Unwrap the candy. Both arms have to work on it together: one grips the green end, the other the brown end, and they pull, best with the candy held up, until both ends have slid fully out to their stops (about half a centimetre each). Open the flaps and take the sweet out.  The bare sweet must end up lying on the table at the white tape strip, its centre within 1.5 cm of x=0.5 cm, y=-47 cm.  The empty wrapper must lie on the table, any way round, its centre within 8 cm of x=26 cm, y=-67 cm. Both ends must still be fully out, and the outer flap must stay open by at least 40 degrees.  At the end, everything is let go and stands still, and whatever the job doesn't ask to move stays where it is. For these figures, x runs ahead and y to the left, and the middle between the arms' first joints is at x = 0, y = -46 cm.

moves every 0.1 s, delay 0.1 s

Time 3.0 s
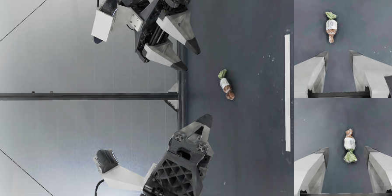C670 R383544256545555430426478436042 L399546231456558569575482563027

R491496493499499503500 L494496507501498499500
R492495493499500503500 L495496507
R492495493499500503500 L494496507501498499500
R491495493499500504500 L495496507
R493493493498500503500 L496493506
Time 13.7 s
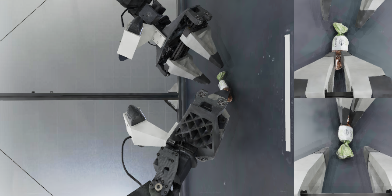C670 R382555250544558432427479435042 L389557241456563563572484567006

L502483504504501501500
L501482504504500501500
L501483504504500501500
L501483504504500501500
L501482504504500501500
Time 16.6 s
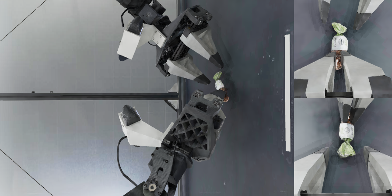C670 R382555250544558432427479435042 L389555241456563564573483567005

L500482504504500501500
L500482504504500501500
L500482504504500501500
L500482504504501501500
L500482504504500502500
L501482504504500501500
L500482504504500501500
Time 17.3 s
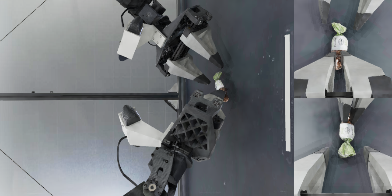C670 R382555250544558432427479435042 L389555241456563564572483567005

L500482504504501501500
L501482504504501501500
L500482503504500501500
L501482504504500501500
L500482503504500501500
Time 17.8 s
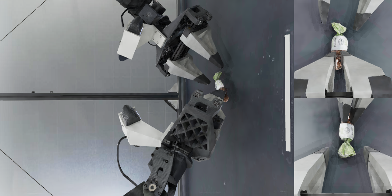C670 R382555250544558432427479435042 L389555241456563564573483567005

L500482504504500501500
L500483503504500501500
L500482504504500501500
L500482503504500501500
L500482504504500501500
L500483503504500501500
L500482504504500501500
L500482504504500501500
L500482504504501501500
R501500499 L500482504504501502500
R500502498 L500482503504500501500
R501502497500501500500 L500482503504500501500
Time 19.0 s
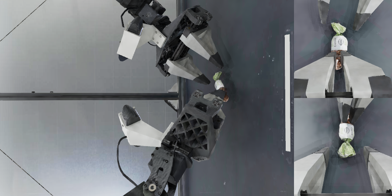C670 R382555250544558432427478435042 L389555241456563564573483566005

R502503497 L500483503504500501500
R502503499 L500483503504500501500
R502504500 L500482503504500501500
R501503500 L500483503503500501500
R501504501 L500483503504500501500
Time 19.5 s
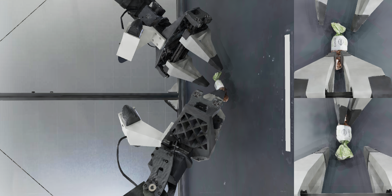C670 R382554249543558431427478436042 L389555241456563564573483567005

R501504501 L500483503504500501500
R502504501 L500482504504500501500
R501504501 L500482503504500501500
R502504501 L500482504504500501500
R502504501 L500483503504500501500
R502504501 L500482503504500501500
R502504501 L500482504504500501500
R502504501 L500483503504500501500
R502504501 L500482503504500501500
R501504501 L500482504504500501500
R500503501 L500482503504500501500
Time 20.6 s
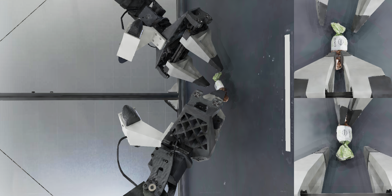C670 R382555249543558431427478436042 L389555241456563564572483567005

R501502501 L500482503504500501500
L500482503504500501500
L501483504504501501500
L501482504504501501500
L500482503504500501500
L500483503504500501500
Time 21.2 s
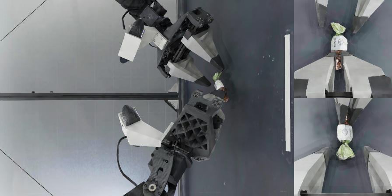C670 R382555249543558431427479435042 L389555241456563564573483566005

L500483503504500501500
L499482503504500501500
L500483503503500501500
L500482503504500501500
L500482504504500501500
L500482504504500501500
R500500500500500500494 L500483503504500501500
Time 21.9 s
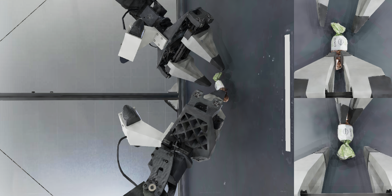C670 R382555249543558431427479435042 L389555241456563564573483567005

R501500501500500500494 L500482504504500501500
R500499500500500500489 L500483503504500501500
R500500501500500500489 L500482504504500501500
R500499500500500500489 L500482504504500501500
R500499500500500500489 L500482503504500501500
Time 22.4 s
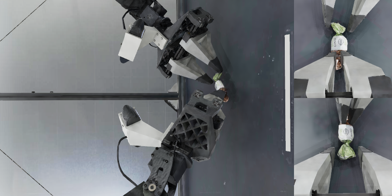C670 R382555249544558432427479435025 L389555241456564564572483567005

R500499500500500500489 L500482504504501501500
R500500501500501500489 L500482504504501501500
R500499500500501500490 L500482503504500501500
R500499500500501500494 L500483503504500501500
R500499500500501500494 L500482504504500501500
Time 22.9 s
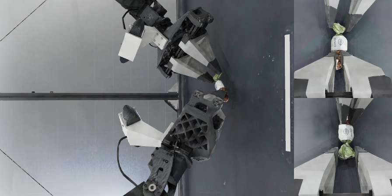C670 R382555249544559432427479435020 L389555241456564564573483567005

R501499500500500500494 L500482504504500502500
R501499500500500500504 L500482504504500501500
L500482504504500501500
L500482504504500502500
L500483503504500501500
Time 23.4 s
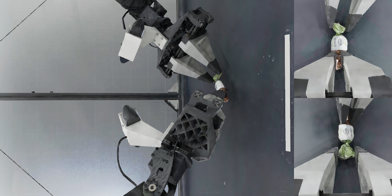C670 R382555249544559432427479435020 L389555241456564564573483567005

L500482504504500501500
L499481504504500501500
L500482504504500501500
L500482504504500501500
L500482504504500501500
L500482504504501501500
L500482504504501501500
L499482503504500502500
L500482504504500502500
L500482504504500502500
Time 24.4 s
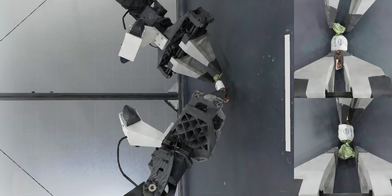C670 R382555249544559432427479435020 L389555241456564564573483567005

L500482504504500501500
L499482504504500501500
L499482504504500501500
L499482504504500501500
L500482504504501501500
R498499501 L500482504504500501500
R498501502 L501483504504501502500
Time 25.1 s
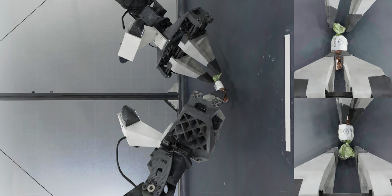C670 R382555249543558432427478435020 L389555241456564564573483567005

R497501503 L501483503504500502500
R496501504 L501484502503500502500
R496501505 L503485502503500501500
R494502506 L502485502503500501500
R493503506 L503486501503501501500
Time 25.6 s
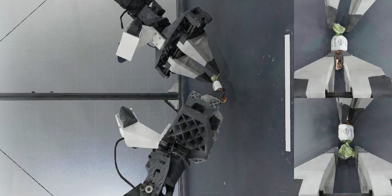C670 R383554249544558431428478435020 L390554241456563564572483567005

R491504507 L503487500503501501500
R490505508 L502489500503501501500
R489504508 L503489500
R488504508 L503489500
R488504508 L503488500
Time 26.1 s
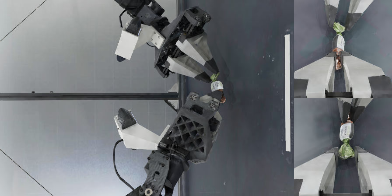C670 R383554250545558432428478434019 L390553240456562565573483566005

R488504507 L503489500
R489504506 L502489501
R490504506 L502489501
R491505506 L502489502
R491504505 L502489502
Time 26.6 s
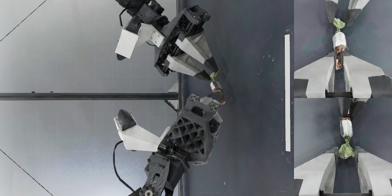C670 R382554250545558432428478434019 L390553240456562565573483566005

R492504505 L502490501
R491504505 L502489502
R491504505 L502490501
R491504505 L502489502
R491504505 L502490501
R491504505 L502490501
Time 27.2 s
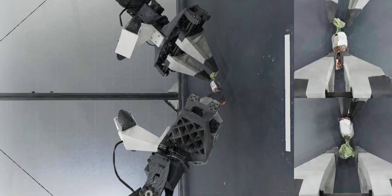C670 R382554250545558432428478434019 L390553240456562565573483566005

R492503504 L502490501
R492503504 L502489502
R492503504 L502489502
R493504504 L502491502
R493504504 L502491502
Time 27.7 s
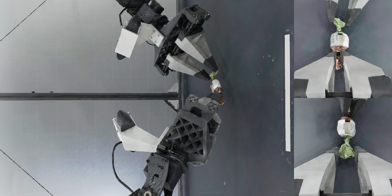C670 R382554250545558432428478434019 L390553240456562565573483566005

R493504504 L502492502
R493504504 L502494502
R493504504 L502494502
R493504504 L502494502
R493504503 L502494502
R493504503 L502495502
R493504503 L502495502
R494504503 L502496502
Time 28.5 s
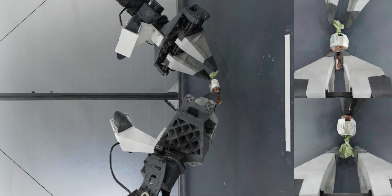C670 R381554251545558432428478434019 L390551240456561565573482566005

R494504503 L503498501
R495504504 L502499501
R495504503 L503500501
R495503502 L502500500
R495503502 L503500501
R502496498504502500516 L503503500
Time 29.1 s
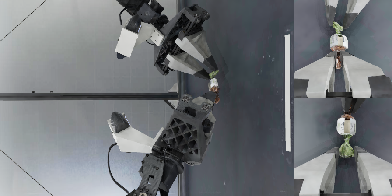C670 R381554251545558432428478434019 L390551240455561566573482566005

R507491495506502500516 L503505500501500499500
R511485492505501500510 L501506500
R517485489508499500500 L499509498500500499500
R519487486513498500500 L499512498500500498500
R517486483515497501500 L498516497
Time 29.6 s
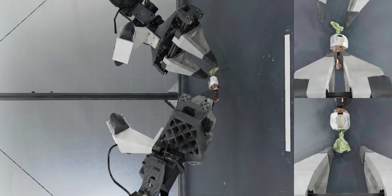C670 R381553252542566438423489437033 L391550241457559568573478565004

R516486483514497502500 L496517496499500498500
R513487485508496502500 L496515496
R512490486504496502500 L494514495
R511493487503496501500 L493514494499498499500
R513497487503497501500 L494514494
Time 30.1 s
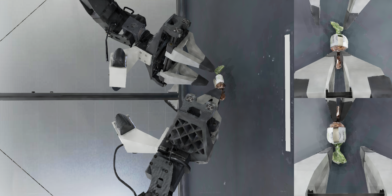C670 R383552249541577452422502437033 L392553242459559570573476564004

R514500487503497501500 L494513495
R515503488503497500500 L494512495498499499500
R513501489502497500500 L494512495
R511498490500497500500 L494511495
R511497491499497500500 L495511495
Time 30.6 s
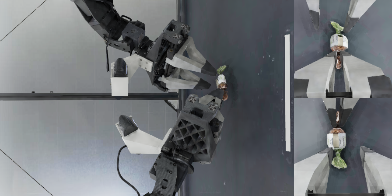C670 R384553248541580456422504437033 L392554241459558570573475564004

R511497491499497500500 L494510495
R511498491499497500500 L494510495
R511498491499497500500 L494510495
R511498491499497500500 L494510495
R511497491499497500500 L494510495
R511497491499497500500 L496507496
R512497491499497500500 L498505498
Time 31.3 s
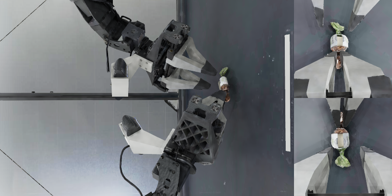C670 R384553248540580456422504437033 L391555240459560569572475565004

R511497490499497500500 L499503499
R512497490499497499500 L499502499
R511497491499497499500 L500502499
R511497491499497500500 L500502499
R511497491499497500500 L500502499
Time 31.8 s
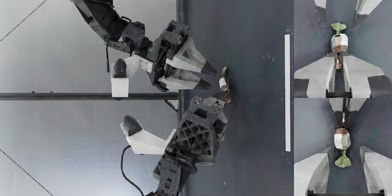C670 R384553248541580456423505437033 L391556240459560569572476565004

R511497491 L500502499
R511497491498497500500 L500502499
R511497491498497500500 L500502499
R511497491
R511497492
R511497492
R511497492
R511497492
R511497492
R510498492
R507499495
R502499497
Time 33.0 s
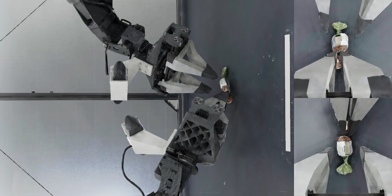C670 R386552246542580456424504435033 L391556240459560568572476565004

hold
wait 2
L500501500502499501500
L500502500503499502500
L501502501504499503500
L502503501504500504500
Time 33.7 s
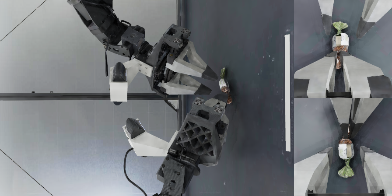C670 R386552245542579456424504435033 L390557240456557569571475566004

L503502501504500504500
L504502502505500504500
L505502502503501503500
L505501502
L505501501
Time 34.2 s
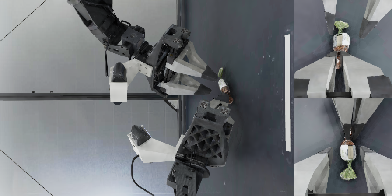C670 R386552245542579456424504435033 L389557240453551571572475565004

L504501501
L504501501
L505501501
L504500501
L504500502
L505500502
L504500502
L504500501
L504500501
L504501501
L504500502
L504501501
L504500501
L504500501
L504500501
L504500502
L504500502
L503500501
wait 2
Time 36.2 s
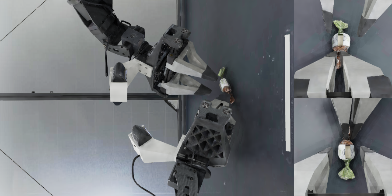C670 R387552245542579456424504435033 L390558240453551572572476565004

L502500500500500500505
hold
R500500500500500500494 L502500501
R500500500500500500494
R500500500500500500488
R500500500500500500488
R500500500500500500488
R500500500500500500489
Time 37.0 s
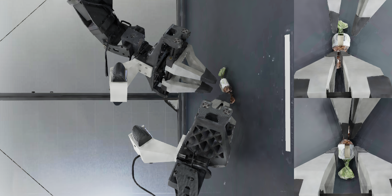C670 R387552245542579456424504435015 L390558240453551572572476565004

R500500500500500500491
R500500500500500500494
R500500500500500500495
hold
hold
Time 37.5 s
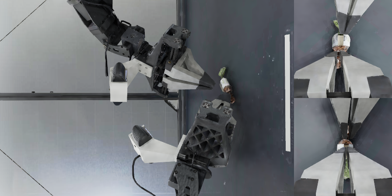C670 R387552245542579456424504435000 L390558240453551572572476565004

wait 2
R500501500500500500504
R500503500
R500505500
R499506501
R500505501
R500505501
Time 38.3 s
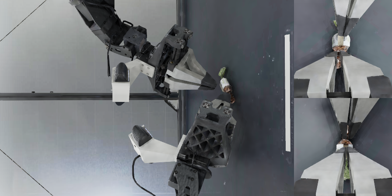C670 R386553245542579456424503435000 L390558240453551572572476565004

R500506501
R500507502
R500506502
R500506502
R501505502
